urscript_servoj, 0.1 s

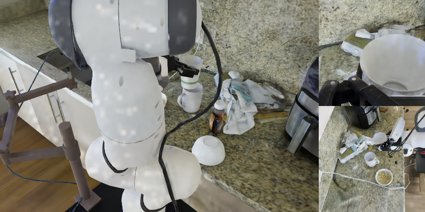R joints 27 -13 11 -148 -93 134 -52, 492 218 279, 86 -26 -43, -29 -96 -1, 82. Camera -265 -279 816, 59 51 -63, 65 -76 0
servoj([0.4744, -0.2324, 0.1987, -2.5843, -1.6227, 2.3446, -0.9093])
rq_move(18)

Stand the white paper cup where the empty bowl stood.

servoj([0.4886, -0.1369, 0.2165, -2.4912, -1.6878, 2.3957, -0.9208])
rq_move(21)
